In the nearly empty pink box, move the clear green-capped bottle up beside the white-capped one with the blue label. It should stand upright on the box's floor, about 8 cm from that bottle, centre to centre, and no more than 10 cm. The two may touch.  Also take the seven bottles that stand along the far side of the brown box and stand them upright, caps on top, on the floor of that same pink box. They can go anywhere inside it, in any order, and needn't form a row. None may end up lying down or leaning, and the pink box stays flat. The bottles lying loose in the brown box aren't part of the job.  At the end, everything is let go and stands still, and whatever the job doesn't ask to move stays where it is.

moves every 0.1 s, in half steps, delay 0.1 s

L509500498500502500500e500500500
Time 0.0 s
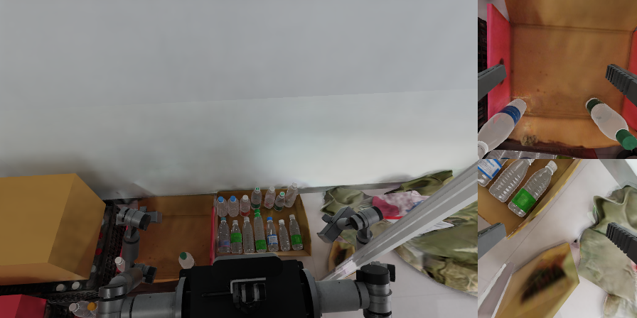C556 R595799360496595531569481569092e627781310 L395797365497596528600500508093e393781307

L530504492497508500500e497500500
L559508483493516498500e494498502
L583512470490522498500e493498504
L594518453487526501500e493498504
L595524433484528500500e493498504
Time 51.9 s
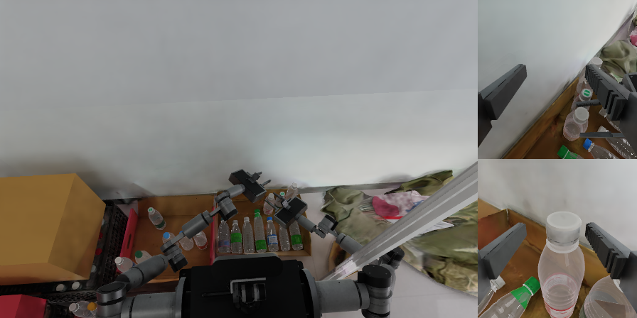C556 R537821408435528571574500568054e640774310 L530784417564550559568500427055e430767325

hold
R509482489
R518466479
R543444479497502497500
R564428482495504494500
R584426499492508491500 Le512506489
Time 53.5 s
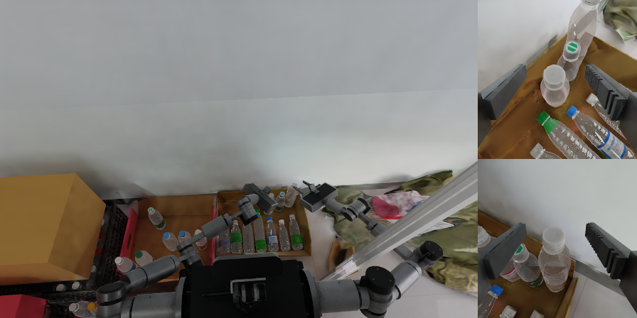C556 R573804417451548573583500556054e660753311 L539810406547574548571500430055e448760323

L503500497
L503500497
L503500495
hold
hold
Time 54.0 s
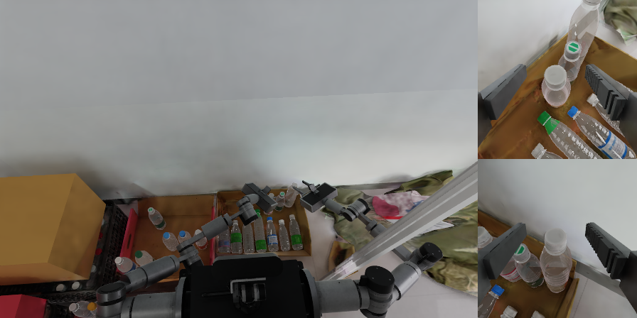C556 R573804417451548572583500556054e660754310 L538810406547574548571500430055e448760323

hold
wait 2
L504524505500498497500
L509546511502498496500
L509550511
L509546511503500497500
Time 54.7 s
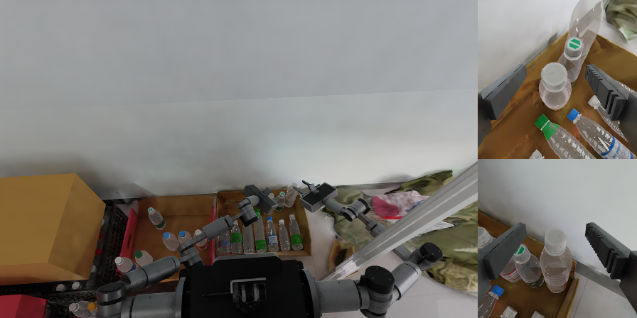C556 R573804417451548573583500556054e660754310 L540816407548573549572500430055e449760322

L508532509
L504522505
L504508502502500499460
L503500500502500499460
L500500500500500500460
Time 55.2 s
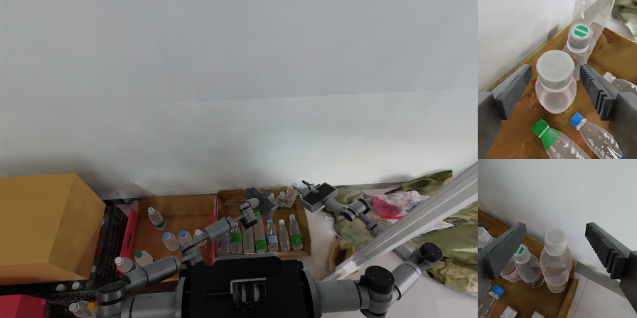C556 R573804417451548573583500556054e660754310 L541823409549571550572500430038e450759322

L500500500500500500469
L500500500500500500472
L500500500500500500472
L500474500500500500472
L500448500
L489412499
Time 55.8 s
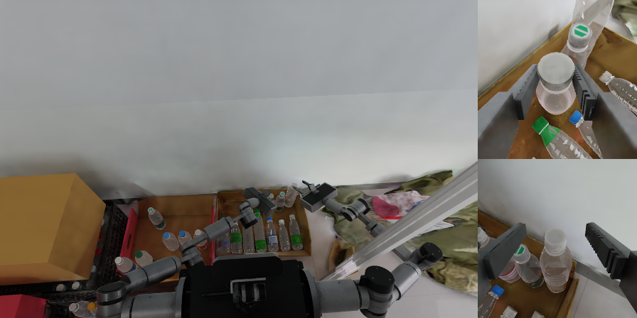C556 R573804417451548573583500556054e660754310 L540820408548572550572499431029e449760322

L480384499
L449390494502496499490
L423402490502492499490
L397428486500490500490
L385446484500490500490
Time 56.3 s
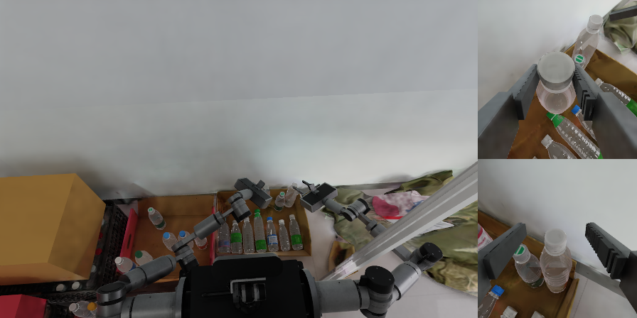C556 R573804417451548573583500556054e660754310 L528793406547571552574499433029e441763323

L375466481500490500490
L372476481500488500490
Re500498503 L427492489500492500490e452518497
L424498489500494500490
L389494482500492500490
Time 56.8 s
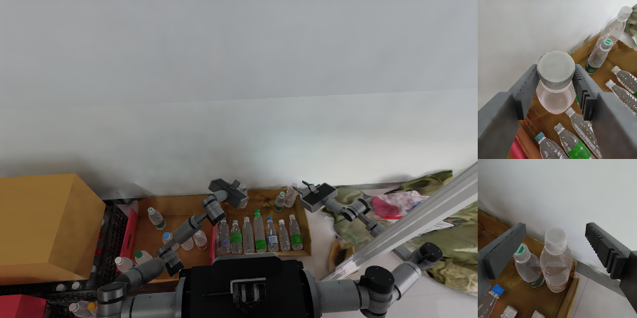C556 R573804417451548572583500556054e660754310 L501786402543571556580499440029e424772321

L366498484501488502490
L371502480500488500490
L371502480500490500490
L369502481500490500490
L369502481500488500490
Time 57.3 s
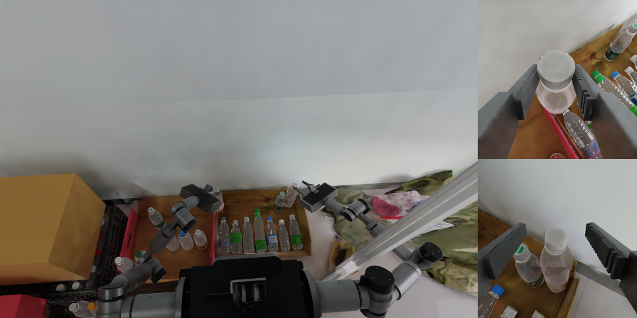C556 R573804417451548572583500556054e660754310 L467786397538571559585499448029e404779314

L371504480500488500490
L371510480501488502490
L371516480501488502490
L374530480500490500490
L377540480500490500490
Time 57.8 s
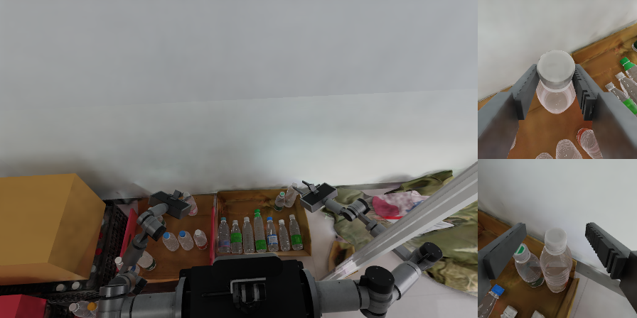C556 R573804417451548572583500556054e660754310 L433788392531571564590499457029e384782300

L388562481500490500490
L399578485500490500490
L427598486499492498490
L454612490
L479590494
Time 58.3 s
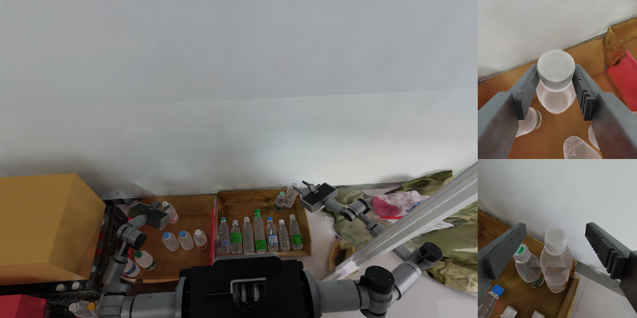C556 R573804417451548572583500556054e660754310 L407808389525571566593500464029e373784277

L493568495e522512467
L500544500
L501528502
L501516502
L500512500
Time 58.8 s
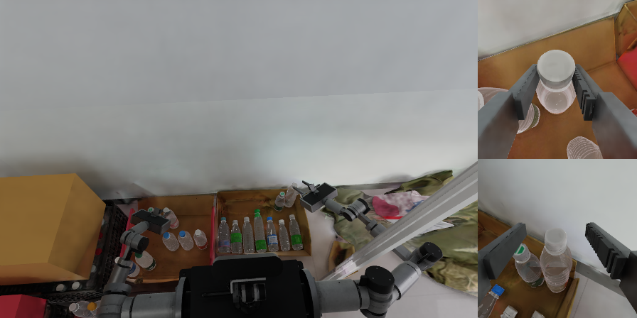C556 R573804417451548572583500556054e660754310 L406823388526571565593499464029e376786269

L500506500
hold
hold
hold
L498500501500500500527
L500500500500500500527
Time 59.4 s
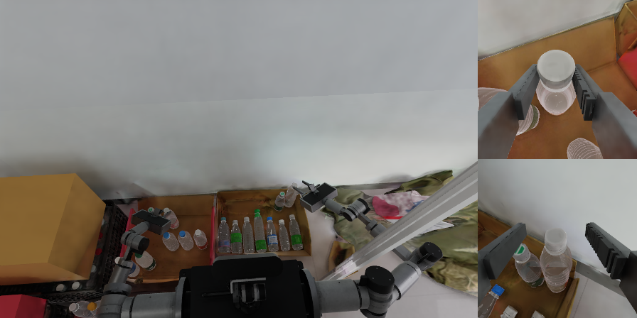C556 R573804417451548572583500556054e660754310 L406823388526571566593499464033e377787269

L500488497500500500522
L499476496500500500509
L496454493
L495436491
L495434491
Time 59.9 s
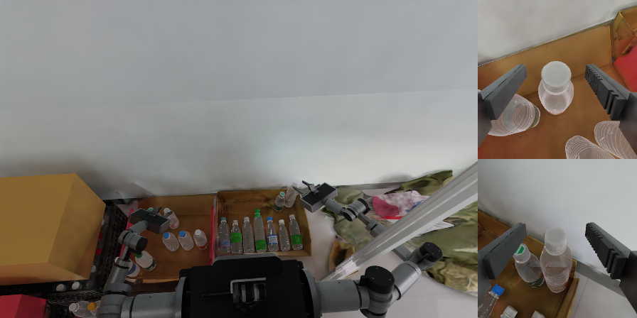C556 R573804417451548572583500556054e660754310 L406814387526570566593499464055e375786270

L496436490
L498464494
L499490498
hold
hold
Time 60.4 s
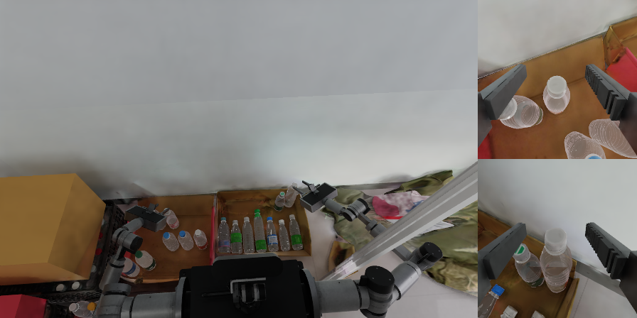C556 R573804417451548572583500556054e659755310 L405805386526570567593499464055e372784273

hold
R492520509
R486542517
R485546519
R486544517e470536505
R489532512e473536497
R491524505
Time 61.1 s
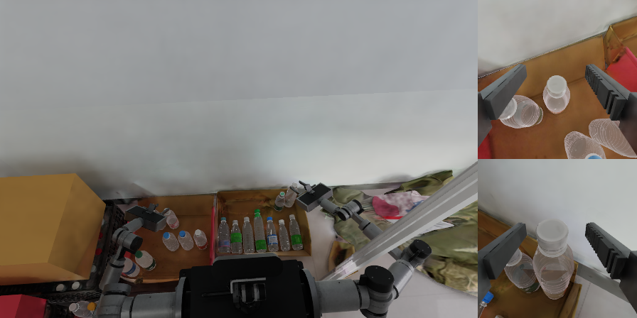C556 R570814421451548572583500556054e654760313 L405805386526570567593499464055e372784273

R495510504500500500460
R498502501499500498460
R500500500499500498460e491516489
R500500500500500500469e492518488
R499500498500500503473
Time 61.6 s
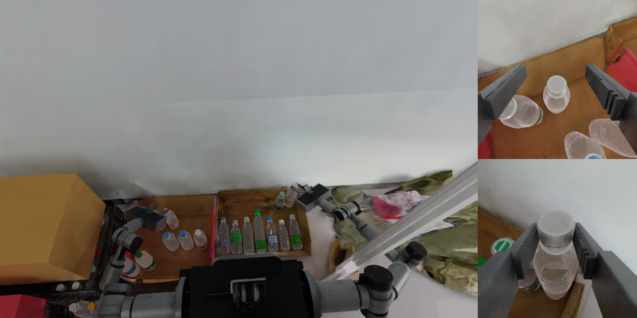C556 R570816422451549572583499556028e652763312 L405805386526570567593499464055e372784273

R499502498500500500473
R500500500500500500473
hold
hold
hold
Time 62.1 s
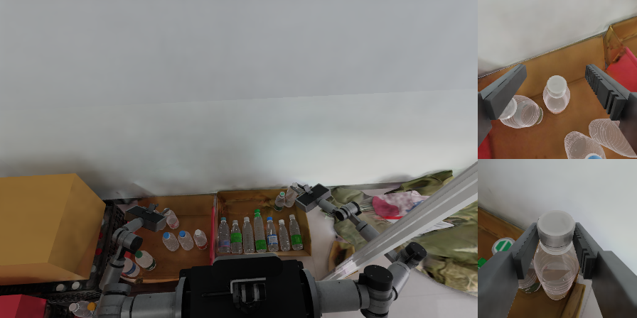C556 R569816422451549572583500556028e652763312 L405805386526570567593499464055e372784273

hold
hold
R500474500
R500448500
R499410498
R503382497e514482501
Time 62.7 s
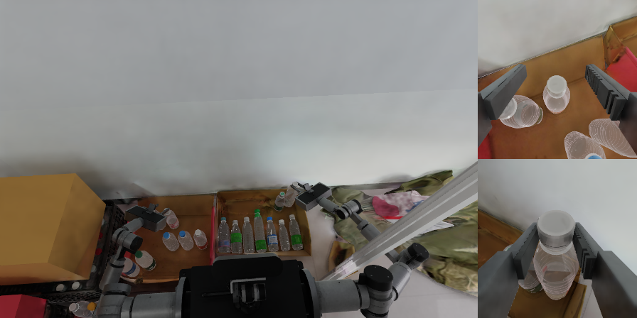C556 R569809421451550571583501556028e654762310 L405805386526570567593499464055e372784273

R523402456e535476464
R543438415
R514476395500496500490
R478494389502490499490
R431498409503486500490
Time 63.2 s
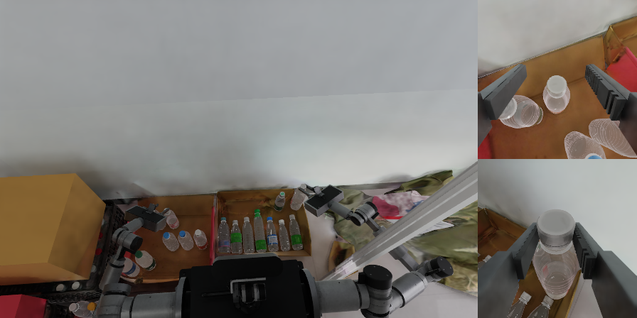C556 R572791403449549571581501558028e662756301 L405805386526570567593499464055e372784273

R398500432503484500490
R379498470501484502490
R374498498501484502490
R401506554503492500490
R428516594
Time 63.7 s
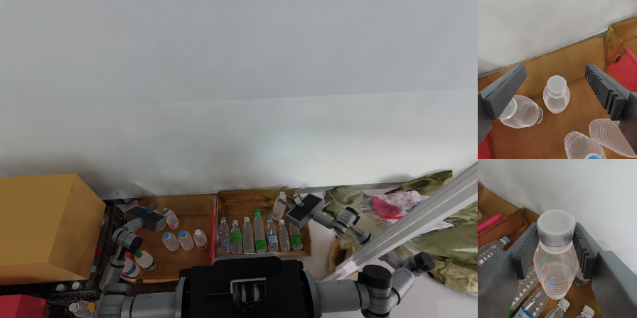C556 R545792394440548564574501568028e653764307 L405805386526570567593499464055e372784273

R460558572
R478596533
R491592508
R496568498
R497542500
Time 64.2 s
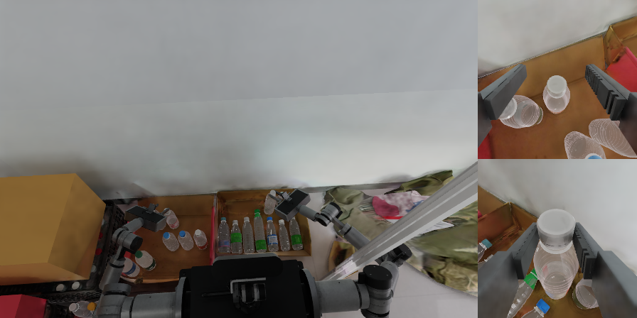C556 R538812407440548564574500568028e642771314 L405805386526570567593499464055e372784273

R499528498
R498516501
R501512502e492512488
R500506500e492512488
hold
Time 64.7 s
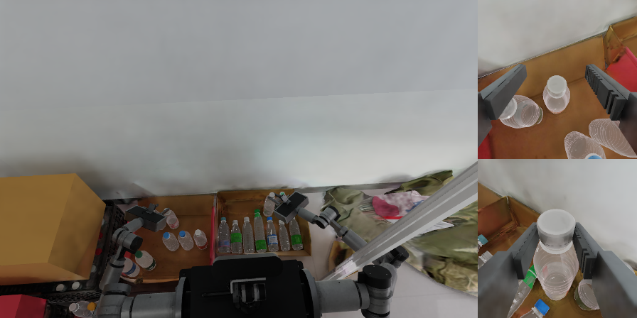C556 R538816407440547565573500568028e640773312 L405805386526570567593499464055e372784273

hold
hold
R500500500500498500528
R500498500500498500528
R500500500500500500522
R500500500500500500509
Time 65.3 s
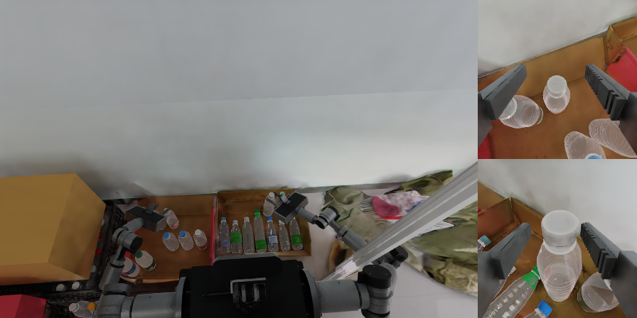C556 R537815407439547564573500569050e640773312 L405805386526570567593499464055e372784273

hold
hold
hold
hold
R509476492 L525496510498502501500
R517454483 L548492519498506501500
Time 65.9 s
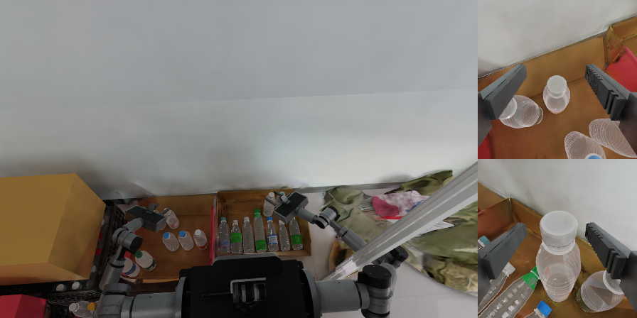C556 R538815406439547564573501569055e641773312 L406806386526571566593499464055e373784275

R545442482500504500500 L583482534500510500500
R573440484500508500500 L608480541498512501500
R586500510499512498500 L621474548498514501500
R587564533499514498500 L623472550498514501500
R566570530499512498500 L623474550498514501500
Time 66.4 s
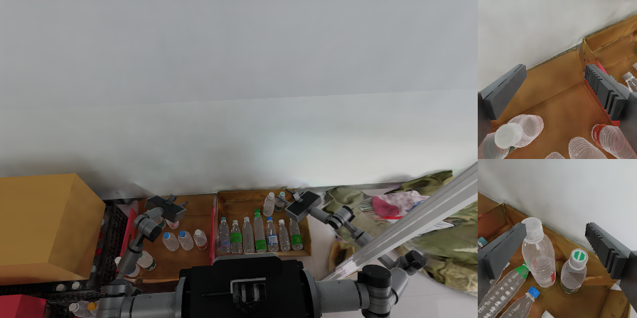C556 R553807406444547568577500564055e650768306 L431802395531572561589500455055e384784294

R547550523499510498500 L624474548498514501500
R522524510 L625476543498514501500
R505504503 L626480538498514501500
L630488530497516503500
L633490522498516501500e568462557
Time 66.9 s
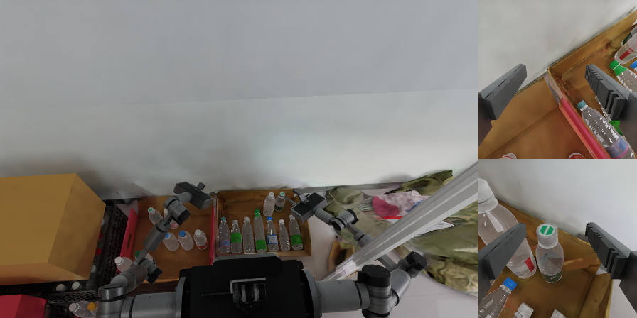C556 R562816410448548571581500559055e651768304 L467797407538575554582500442055e404777315

L634496513498514501500
L631504508497514503500
L635508499498516501500
L635510494498516501500
L634512492500516503500
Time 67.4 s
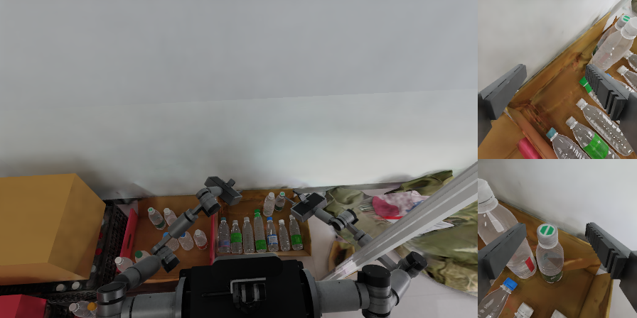C556 R562816410448548571581500559055e651768304 L499799408543577547574499433055e422769325

L632510493500516503500
L631512492497514503500
L629510493498514501500
L601504494500512500500
L574502494498508501500
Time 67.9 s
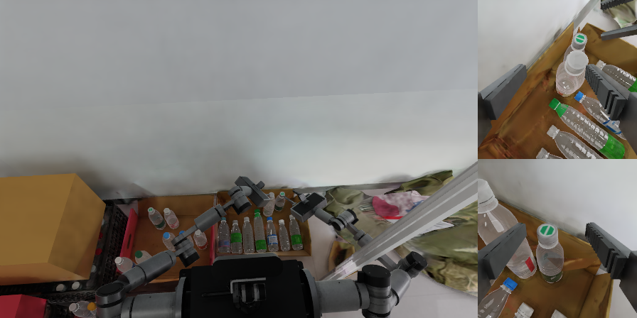C556 R562816410448548571581500559055e651768304 L535803406548579539564500423055e444755328

Re495506494 L538500498
Re496506493 L511496501
hold
hold
hold
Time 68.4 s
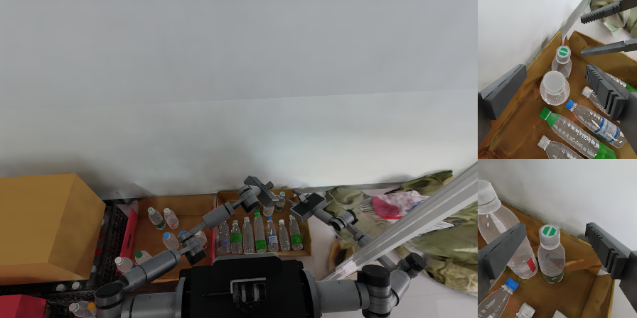C556 R561816409448548571580500559055e651769304 L540803406548579538562500422055e451749328

hold
hold
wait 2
L500524500
L500548503
L500552503502500499500
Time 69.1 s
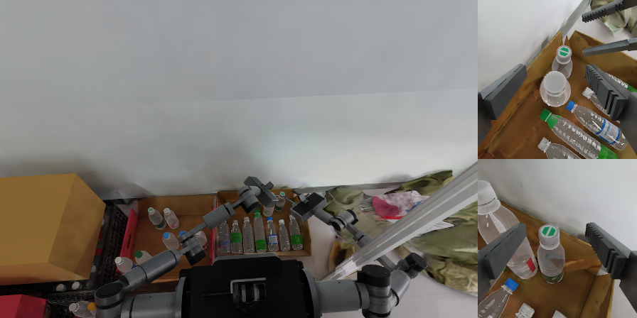C556 R561816409448548571581500559055e651769303 L540806406548579538562500422055e451749328

L500546503
L500536503
L500524503
L500510500500500500460
L500502500500500500460
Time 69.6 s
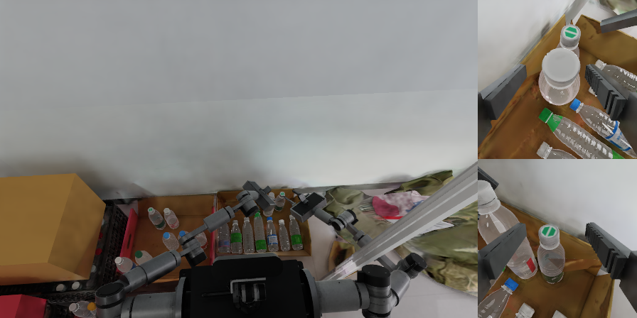C556 R561816409448548571581500559055e651769303 L539816407548579539562500422050e451751327

L500500500500500500460
L500500500500500500469
L500500500500500500472
L500500500500500500472
L500474500500500500472
L500448500
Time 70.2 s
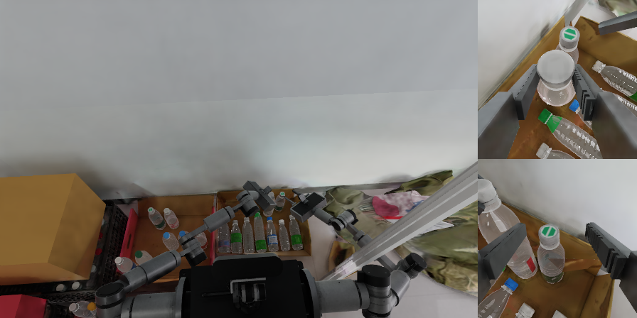C556 R561816409448548571581500559055e651769303 L539816407548579538562500422029e451751327

L496414501
L493386501
L468382496502494499490
L445388492502492499490e451500526
L413418488500490500490e433516524
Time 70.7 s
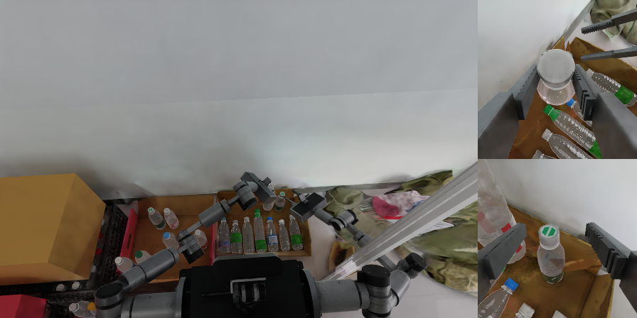C556 R561816409448548571581500559055e651769303 L535790405548579539564499423029e446750330

L392438485501486502490
L379468483500484500490
L374488480500484500490
L372498481500482500490
L372502481500482500490
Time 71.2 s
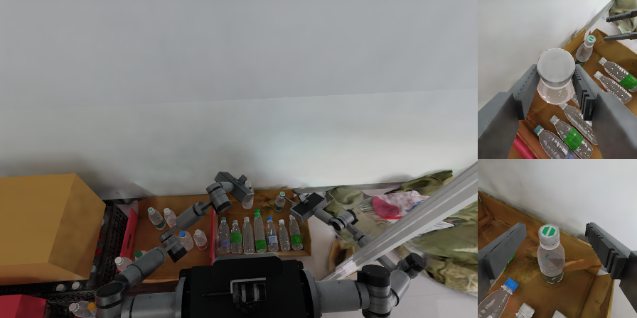C556 R561816409448548571581500559055e651769303 L505779401542579546574500433028e427759332

L371502480500482500490
L371502480500484500490
L372504478500484500490
L372506478500482500490
L374512480500482500490
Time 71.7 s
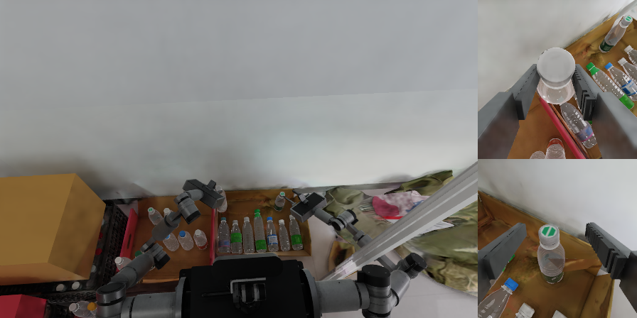C556 R561816409448548571581500559055e651769303 L471779396534579552584500445028e408770325

L372518481502482499490
L375532479500484500490
L378544479500484500490
L392564483500486500490
L403582483500486500490e430532402
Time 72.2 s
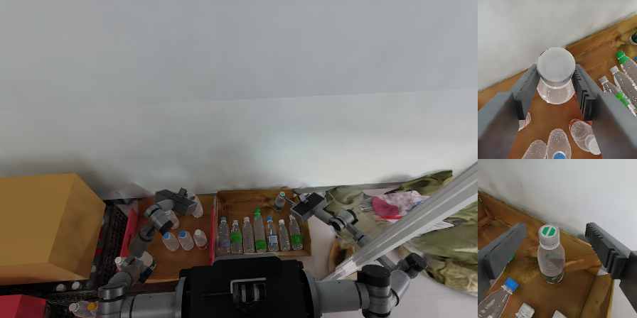C556 R561816409448548571581500559055e651769303 L439787391526578557591499459028e390778310

L433598487500490500490
L455608491
L479590494
L495564497
L499542498
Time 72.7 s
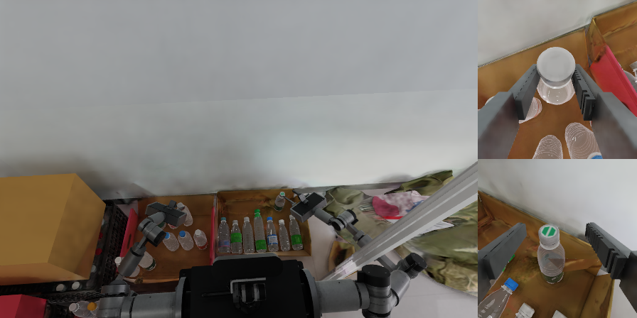C556 R561816409448548571581500559055e651769303 L425811388523578558593500464028e380785289

L499528498
L500518500
L501514502
L501506502
hold
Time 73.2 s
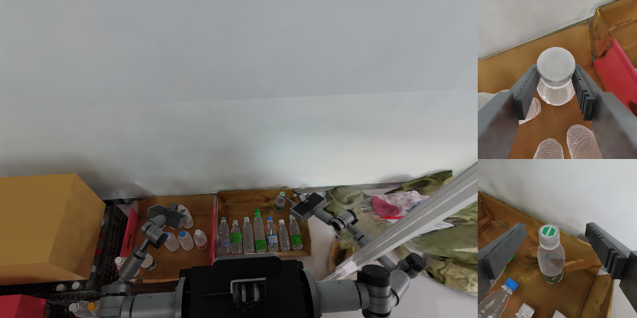C556 R561816409448548571581500559055e651769303 L425817389523578559593500464028e380786285

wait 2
L500500500500498500527
L500500500500498500527
L499486498500500500523
L499474498500500500509
L499454498
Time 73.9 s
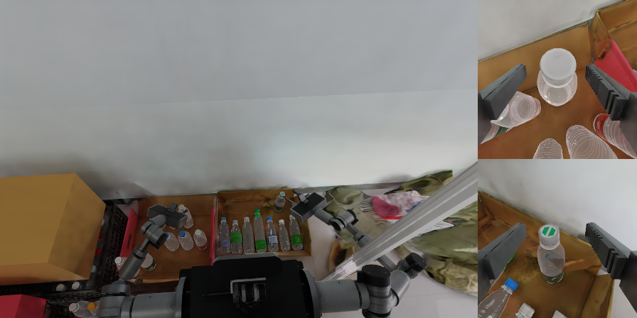C556 R561816409448548571581500559055e651769303 L425815389523577559593500464055e381786286

L499436496
L497430497
L497434497
L499462498
L500490500
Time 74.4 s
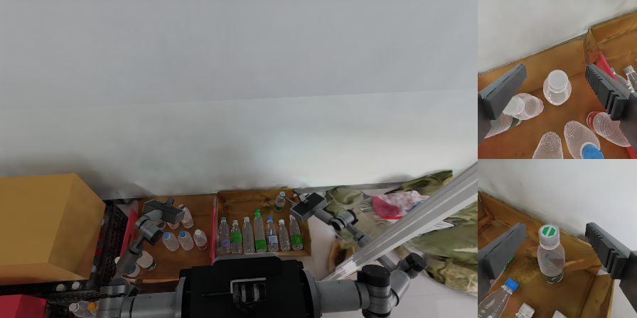C556 R561816409448548571581500559055e650769304 L425799388523577559593500464055e380783294

hold
hold
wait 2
R481520511
R463540522498498501500
R462548523
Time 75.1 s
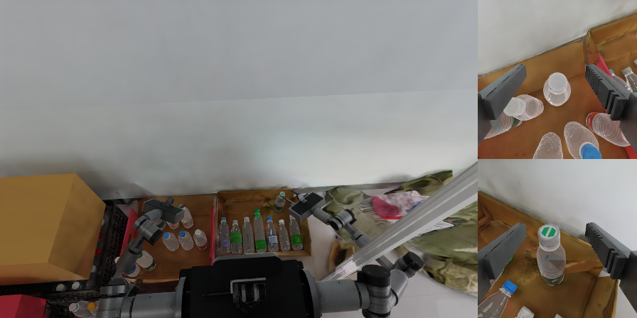C556 R559819411448549570581500559055e648770305 L425798388523577560593500464055e380783295

R473546524
R482538516
R491526511e479516503
R495512504500500500460e483514493
R497504500498500501460
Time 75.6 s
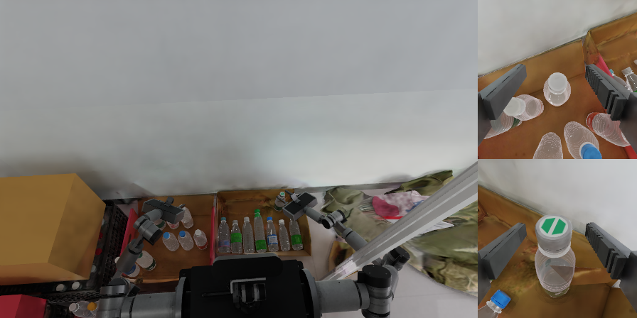C556 R554829416447549570580500560049e642774310 L425798388523577560593500465055e380783295

R500500500500500500460
R500498500500500500469
R500500500500500500473
R500500500502500499473
R500500500500500500473
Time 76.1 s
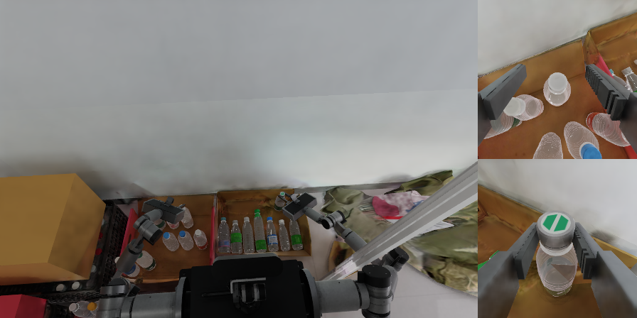C556 R554829415447549570580501560028e641774309 L425798388523577560593500465055e380783295

hold
hold
hold
hold
R496472498
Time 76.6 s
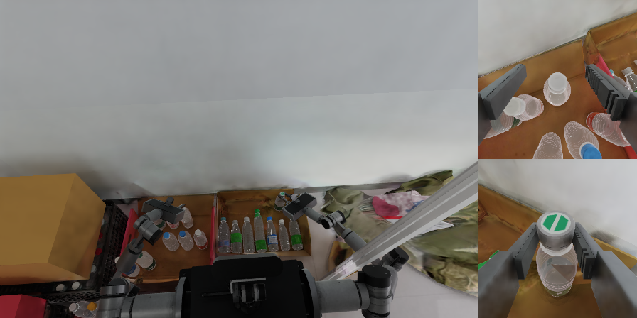C556 R554829415447549570580501560028e641775309 L425798388523577560593500465055e380783295

R495446497
R451454474503490500490
R410472451506482500490
R421504458504484502490
R451534474501490502490
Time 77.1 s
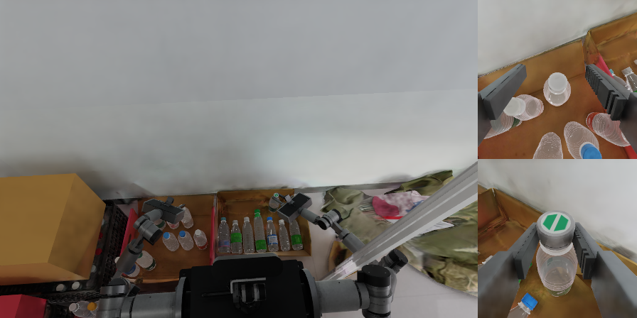C556 R542822408442548566575500566028e639776308 L425798388523577560593500465055e380783295

R475534490
R493526498
R498518501
R500514500
R498504501e492508491
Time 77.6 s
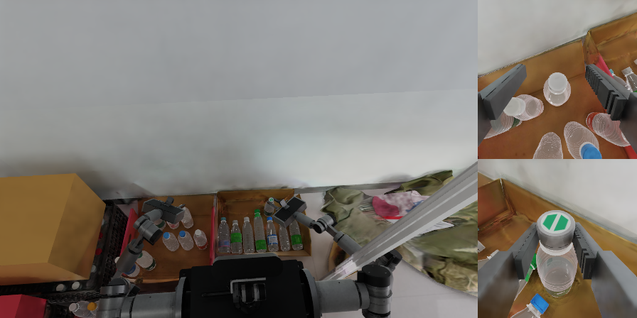C556 R538829407440547564573500568028e636778309 L425798388523577560593500465055e380783295

Re492508491
hold
hold
hold
R500500500500500500528
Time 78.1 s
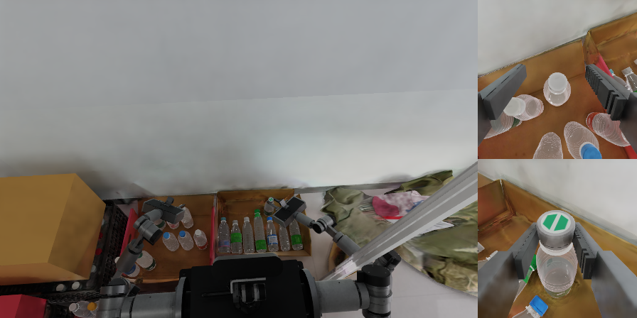C556 R538829407440547565573500568028e635778308 L425798388523577560593500465055e380783295

R500500500500500500528
R500500500500500500523
R502500499500500500510
hold
hold
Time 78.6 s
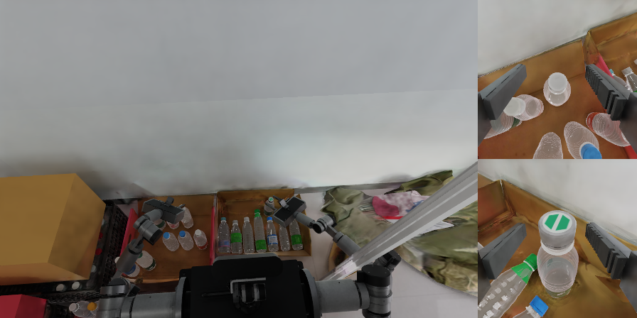C556 R538829407440547565573500568055e637778307 L425798388523577560593500465055e381783297

R506478492 L523498512500502500500
R515456484 L548498522502504499500
R554444480502504499500 L582496540503510497500
R587440478502508499500 L606496551503512497500
R610460486499512498500 L618494556504512499500
R618476493499514498500 L619494558504512499500
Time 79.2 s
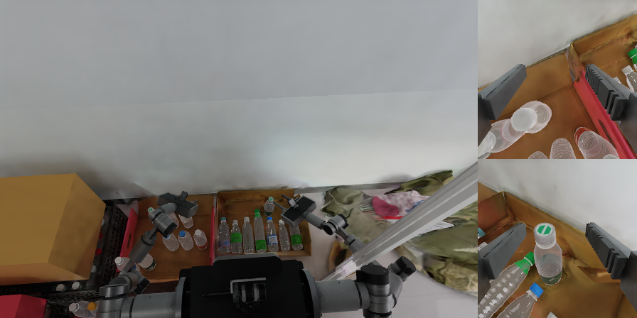C556 R553815402443546568576500565055e646774300 L447799398528576558590500457055e392781307

R597488495500512500500 L621492556506514498500
R570494498500510500500 L620494555505514496500
R534498500 L623496550503514497500
R507500499 L626498544504514499500
L628504529504514499500
